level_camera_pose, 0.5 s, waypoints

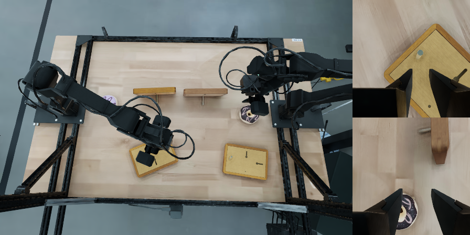R 255 754 320, -38 92 0, 2 1 100, 34. L -64 824 145, 36 92 -14, -38 0 -92, 19. Camera 884, -1 95 30, 100 1 0
R564689330462592500502501600034 L484706286536592486462500408019

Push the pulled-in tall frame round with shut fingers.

R564689330462592500502501600035 L457703286527596496492498400020
